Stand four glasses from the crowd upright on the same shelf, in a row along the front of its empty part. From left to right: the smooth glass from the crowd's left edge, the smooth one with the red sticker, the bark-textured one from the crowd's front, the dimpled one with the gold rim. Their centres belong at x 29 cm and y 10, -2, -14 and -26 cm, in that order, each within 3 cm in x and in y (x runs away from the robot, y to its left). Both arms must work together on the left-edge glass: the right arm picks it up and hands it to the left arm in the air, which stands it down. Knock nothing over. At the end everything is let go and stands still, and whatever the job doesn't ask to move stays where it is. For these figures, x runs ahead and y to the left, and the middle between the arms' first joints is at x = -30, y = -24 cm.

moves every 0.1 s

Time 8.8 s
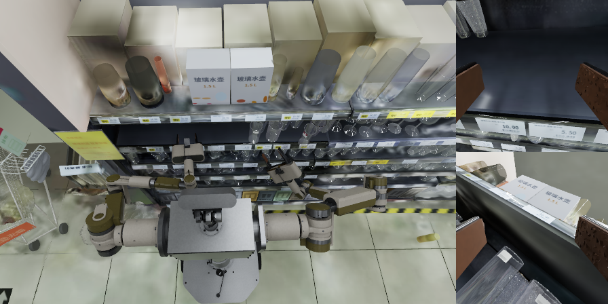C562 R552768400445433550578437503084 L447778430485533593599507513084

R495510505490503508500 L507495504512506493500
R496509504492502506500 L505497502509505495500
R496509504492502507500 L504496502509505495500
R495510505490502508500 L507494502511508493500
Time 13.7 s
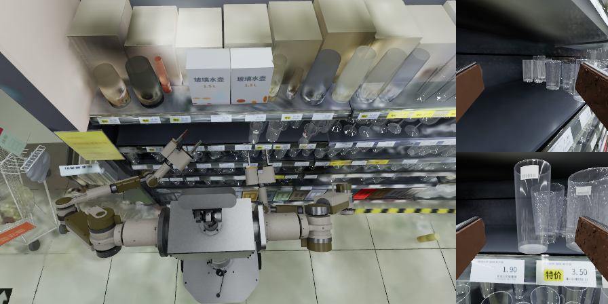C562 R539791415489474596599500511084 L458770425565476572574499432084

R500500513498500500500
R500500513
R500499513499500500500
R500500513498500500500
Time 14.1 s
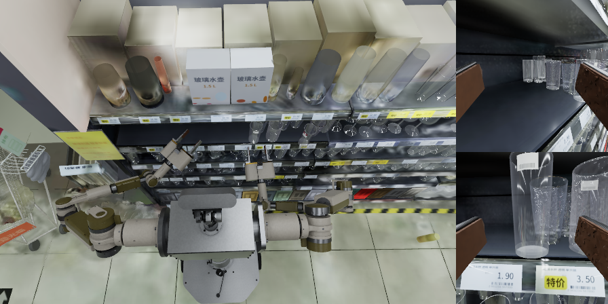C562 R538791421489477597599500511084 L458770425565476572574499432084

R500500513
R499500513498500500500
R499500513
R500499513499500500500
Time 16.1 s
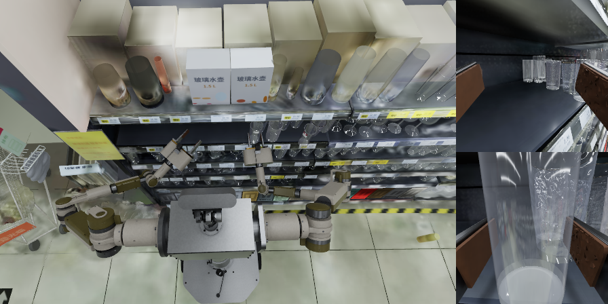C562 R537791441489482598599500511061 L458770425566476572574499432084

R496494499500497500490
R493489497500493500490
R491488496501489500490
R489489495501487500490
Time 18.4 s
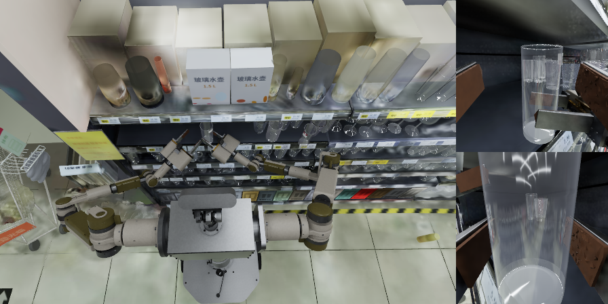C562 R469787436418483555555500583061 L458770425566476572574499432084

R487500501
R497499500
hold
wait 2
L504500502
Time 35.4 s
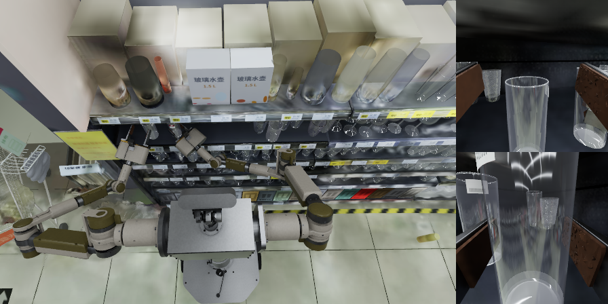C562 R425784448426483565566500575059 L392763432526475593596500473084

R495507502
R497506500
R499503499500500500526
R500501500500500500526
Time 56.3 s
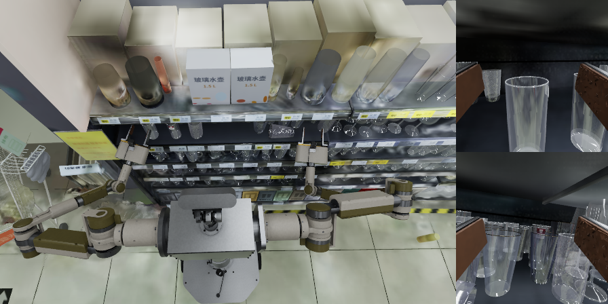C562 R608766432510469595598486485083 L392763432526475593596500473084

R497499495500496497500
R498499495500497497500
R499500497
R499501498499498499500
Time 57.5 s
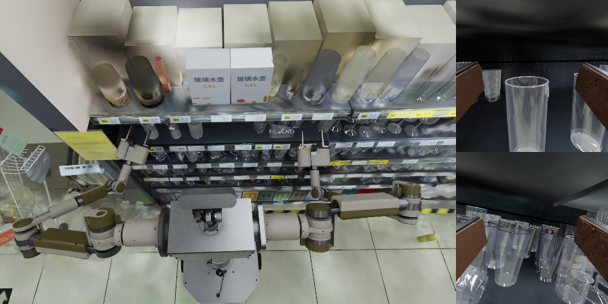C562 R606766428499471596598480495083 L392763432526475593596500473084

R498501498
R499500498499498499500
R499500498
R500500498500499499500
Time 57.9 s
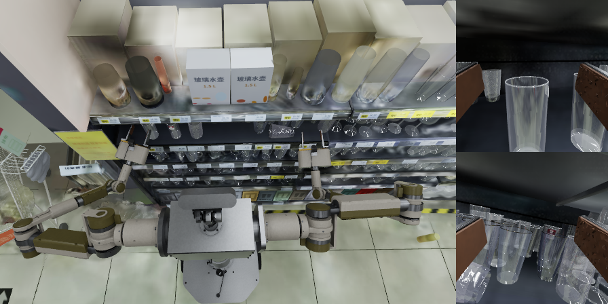C562 R606766427496472596598478497083 L392763432526475593596500473084

R499501498
R499501498499499499500
R498501498499498499500
hold
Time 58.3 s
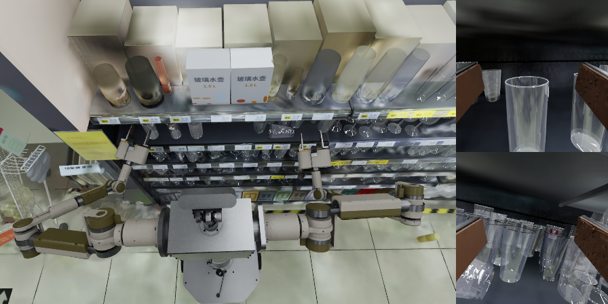C562 R605766427494472596597477500083 L392763432526475593596500473084

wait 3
R498501501
R491505505498499497500
R480509509496496495500
R471511512495494493500
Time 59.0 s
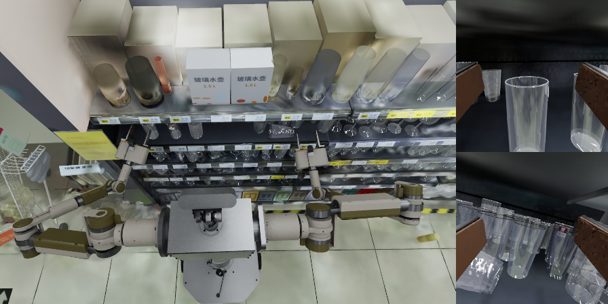C562 R599770429488478597596472505083 L392763432526475593596500473084

R462514513495493491500
R452516514494491490500
R443517513493488487500
R437516510495486485500
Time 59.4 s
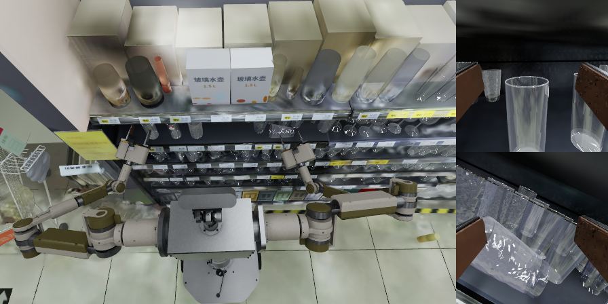C562 R576778434470491595586455523083 L392763432526475593596500473084

R431516507496484484500
R427514501497482483500
R424513495498480481500
R424512488500478480500
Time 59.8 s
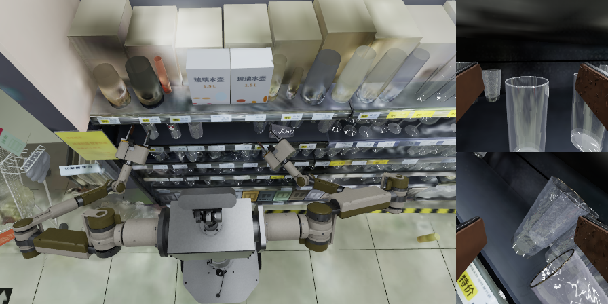C562 R544786432444507582559434546083 L392763432526475593596500473084

R426510481502477480500
R430507476504476481500
R434506471506475481500
R442505468508476482500
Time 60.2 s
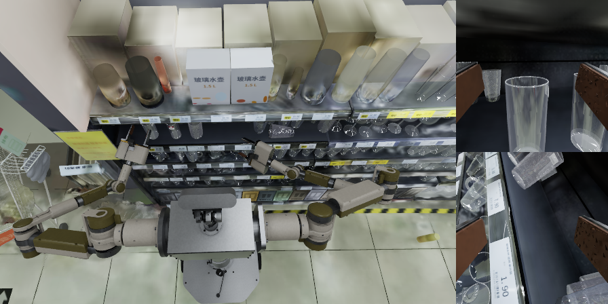C562 R515791419422523558516418555083 L392763432526475593596500473084

R448506464508476483500
R457504465508477484500
R465504465508478486500
R472503469509480489500
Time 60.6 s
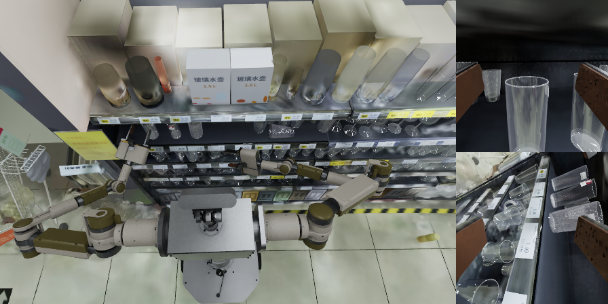C562 R498794402413537532478412542083 L392763432526475593596500473084

R478503472507483491500
R484502477506486492500
R490502484505490494500
R495500492503495497500
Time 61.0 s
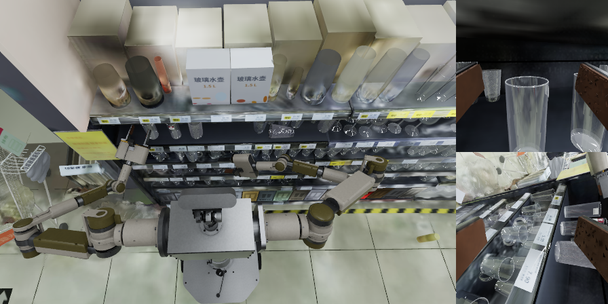C562 R492795393412544519462412529083 L392763432526475593596500473084

R498500497
hold
hold
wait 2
R503500503499501500500
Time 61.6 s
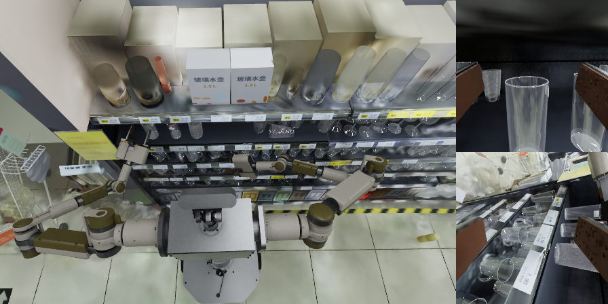C562 R492795393412544519462412529083 L392763432526475593596500473084

R513501511498504499500
R526502521496508497500
R538502529495512496500
R548500536494516496500
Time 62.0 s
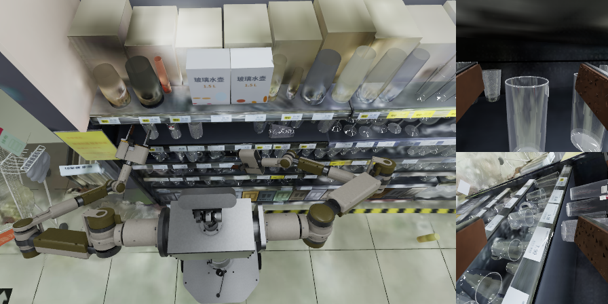C562 R504796403418550527463416540083 L392763432526475593596500473084

R557498541493519497500
R565494543493522497500
R571491542494523498500
R573487540495524500500
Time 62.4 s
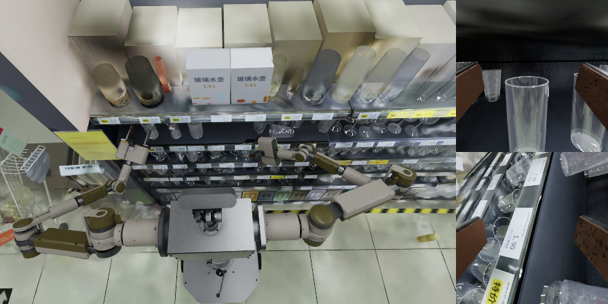C562 R532793421432556547477423559083 L392763432526475593596500473084

R574485535495525501500
R570483530496523501500
R564483524497521502500
R554484518498518503500
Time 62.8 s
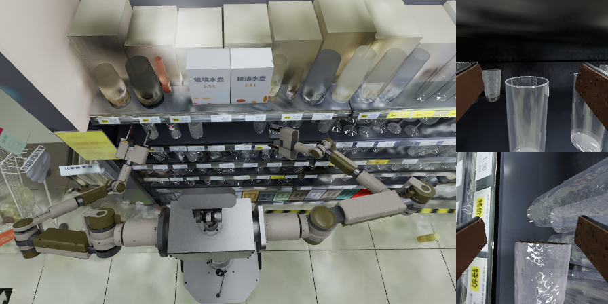C562 R560787434449559563501427569083 L392763432526475593596500473084

R540488512499513502500
R523493506500507501500
R509497502
hold
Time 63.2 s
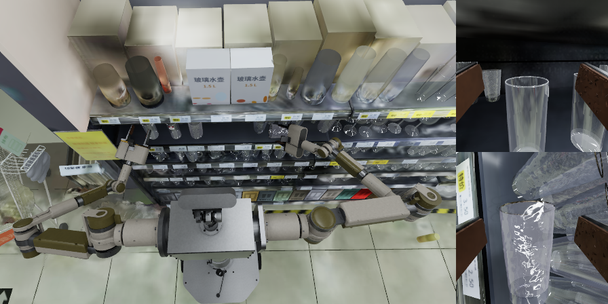C562 R568784437454558567508428569083 L392763432526475593596500473084

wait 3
R500501501
hold
R500502501500501500500
R501502502
R500502501499501499500
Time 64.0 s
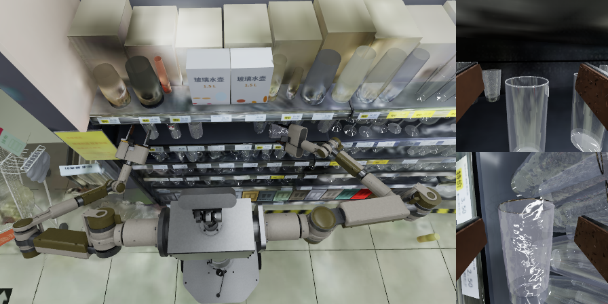C562 R569785437455559568509428569083 L392763432526475593596500473084

R500503501
R500501502
R501502502
R500502502500501499500
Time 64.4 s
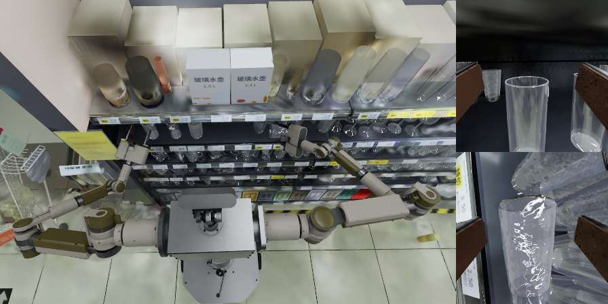C562 R569786438457559568509428569083 L392763432526475593596500473084

R500502501
R500502501
R501502502500501499500
R500502502
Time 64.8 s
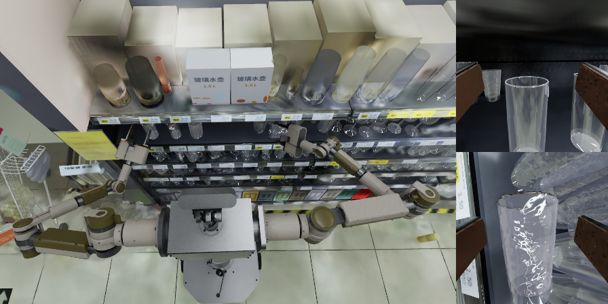C562 R569787439458560568509428569083 L392763432526475593596500473084

R499502502
R500502502499501499500
R501502501
R500501502
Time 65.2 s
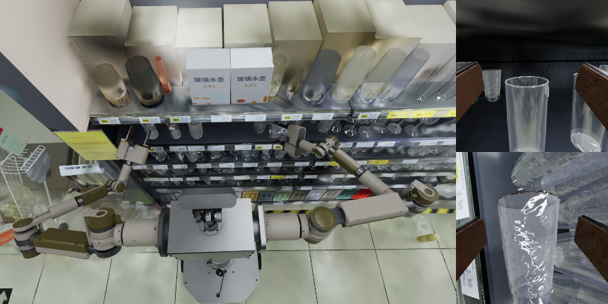C562 R569787439459561568509428569083 L392763432526475593596500473084

R500502501500501499500
R500502502499502498500
R499502502
R499501502500501499500
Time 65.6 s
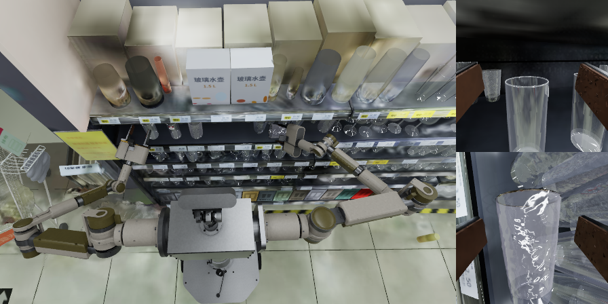C562 R569788440462562569509429570083 L392763432526475593596500473084

R501502502
R500501502500501499500
R500502502
R499501502499501498500
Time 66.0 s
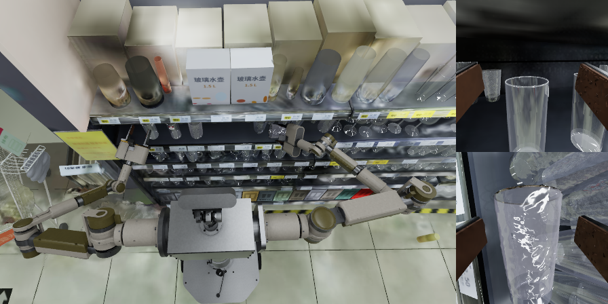C562 R570789440464563569509429570083 L392763432526475593596500473084

R500502502
R499501503500501499500
R499502502499502498500
R499501502
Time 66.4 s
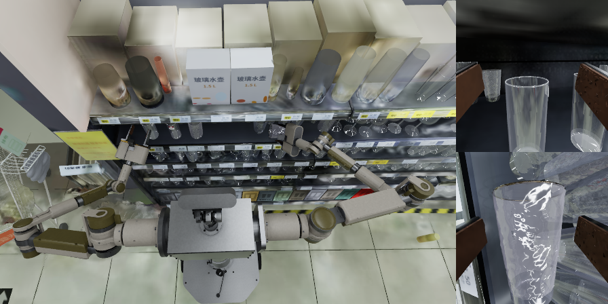C562 R569790441468565569509430571083 L392763432526475593596500473084

R499501502499501499500
R500502502
R499501502500501499500
R499501502499502498500
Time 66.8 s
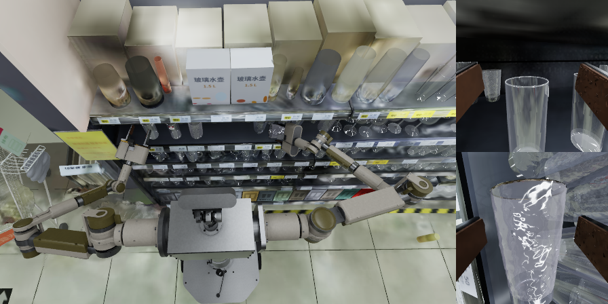C562 R570790442471567569509431571083 L392763432526475593596500473084

R499501502
R499501502499501499500
R500502502498502498500
R498501503
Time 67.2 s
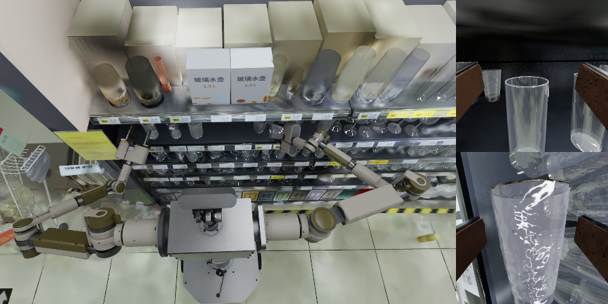C562 R569791442473569568509432573083 L392763432526475593596500473084

R498501503499501499500
R500502502499502498500
R499501502
R499501501499501499500
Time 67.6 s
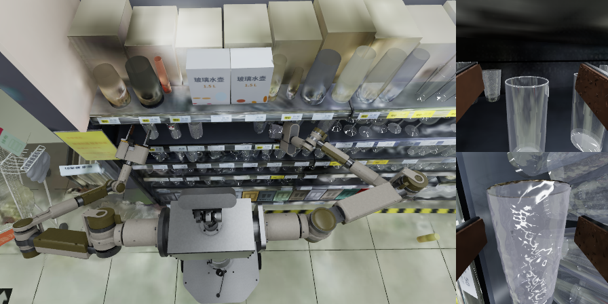C562 R569792443477570567509433573083 L392763432526475593596500473084

R499502502498501498500
R498501503
R499501502499501499500
R500502502498502498500
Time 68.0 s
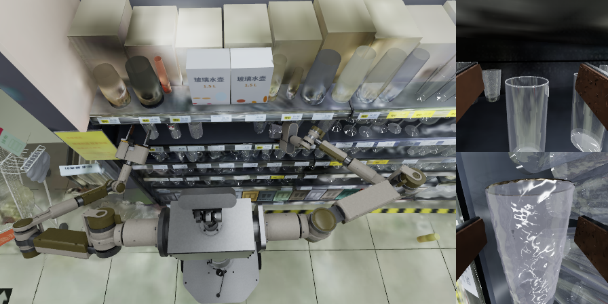C562 R569792444480572566509434575083 L392763432526475593596500473084

R498502502
R498501502499501499500
R500501502
R499501502499501499500
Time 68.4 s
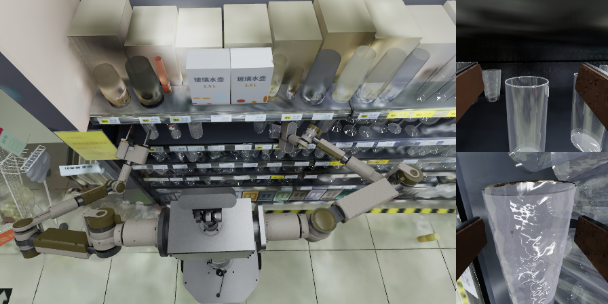C562 R569793444482574565509435576083 L392763432526475593596500473084

R499502502498501498500
R498502502498501499500
R498502502498501499500
R499502502
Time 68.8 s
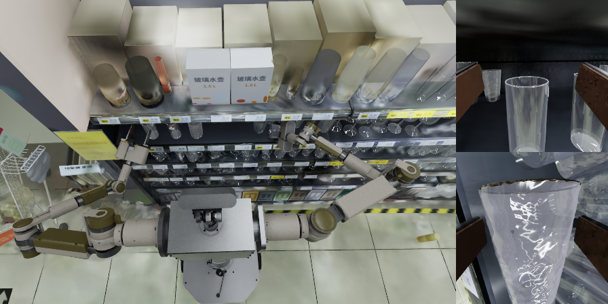C562 R569794445485576564509437577083 L392763432526475593596500473084

R499501502499501499500
hold
R498501502499501499500
R499502502498501498500
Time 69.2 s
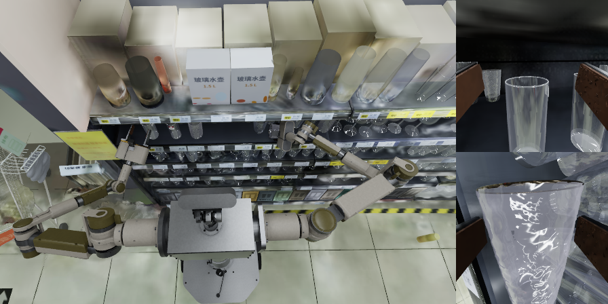C562 R568794446488577562509438578083 L392763432526475593596500473084

R498502502498501498500
R499502502
R498501502499500499500
R499501501
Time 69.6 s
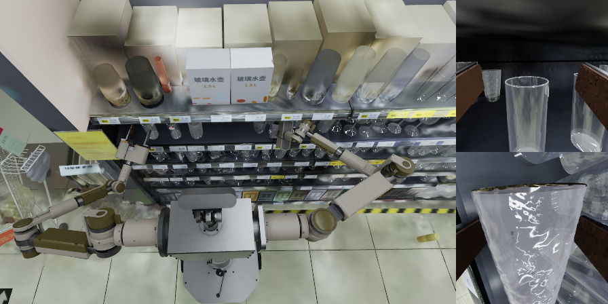C562 R568795446490579561509440579083 L392763432526475593596500473084

R499501501499501499500
R500502501498501499500
R498502502498501499500
R499502502
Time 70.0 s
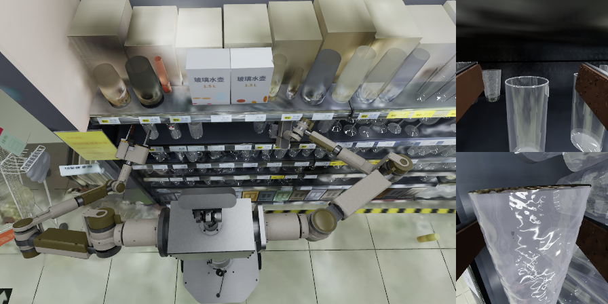C562 R568796447492580559509442581083 L392763432526475593596500473084

R498501501499500499500
R500502501
R499502502499501499500
R499502502498501498500
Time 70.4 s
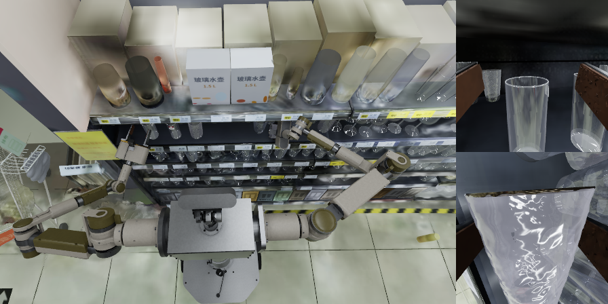C562 R568796447495582558509443582083 L392763432526475593596500473084

R498501501
R498501501499501499500
R500502502498501499500
R498502502
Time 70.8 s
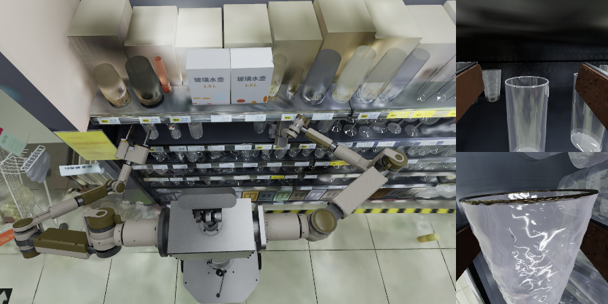C562 R568797448496583556509445583083 L392763432526475593596500473084

hold
hold
hold
hold
R500500500500500499483
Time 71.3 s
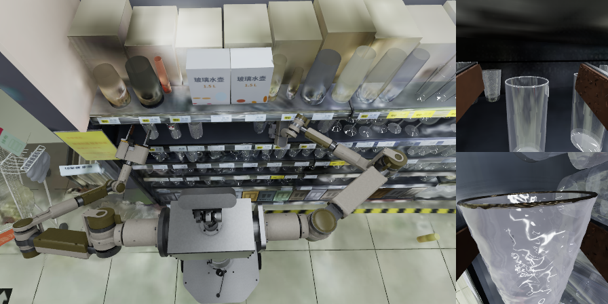C562 R567797448497583556509445583079 L392763432526475593596500473084

R500500500500500499483
R500500500500500500492
R501500500500500500492
R500500500500500500492
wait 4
R498496498503504500490
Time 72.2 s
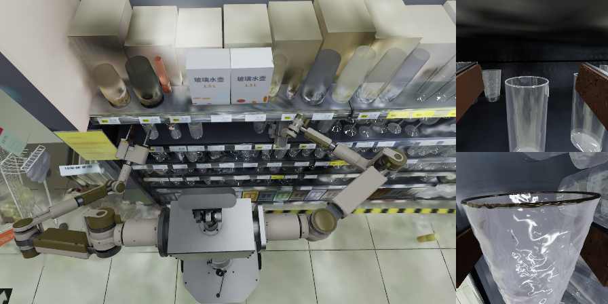C562 R568797448498583556510444582075 L392763432526475593596500473084

R497493496507507500490
R496493493506505500490
R495494491504504501490
R497496495503502500490
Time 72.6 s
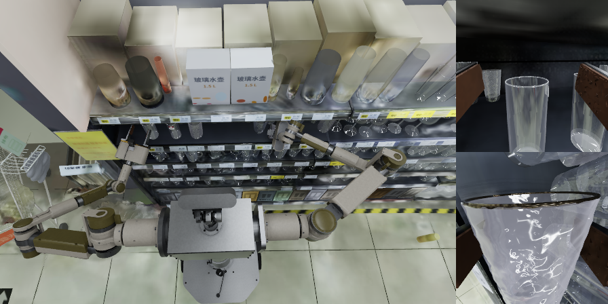C562 R566794445502578563517438577075 L392763432526475593596500473084

R499498498
R499499498
R499499498500501501490
R499499498
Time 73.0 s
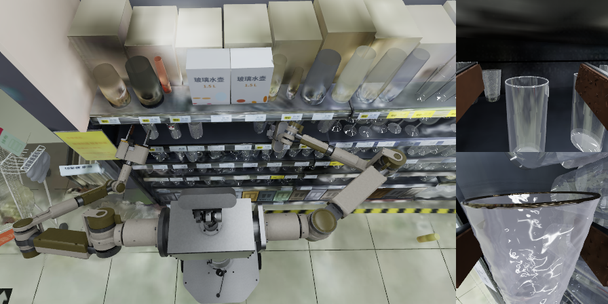C562 R566794444502578563518438576075 L392763432526475593596500473084

R499499498
hold
R499499499501501500490
R499499498
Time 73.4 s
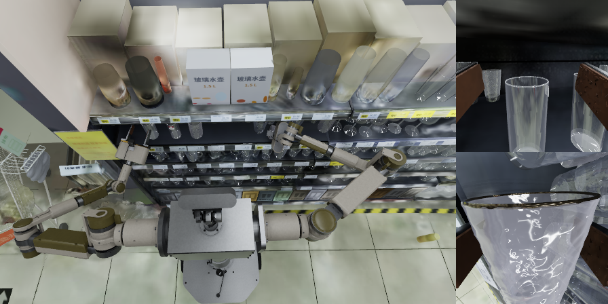C562 R566793443502577564519437575075 L392763432526475593596500473084

hold
hold
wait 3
R497499494
R495498489
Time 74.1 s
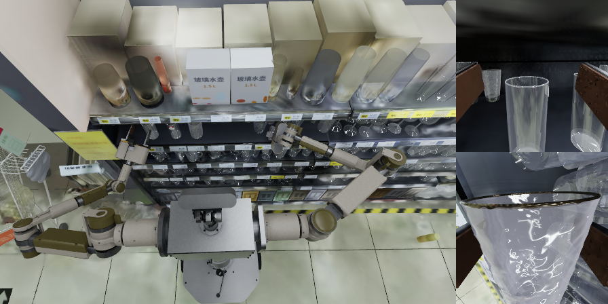C562 R565793441502577564519437575075 L392763432526475593596500473084

R494497488
R496498493
R494499495499500500490
R491499492498499500490
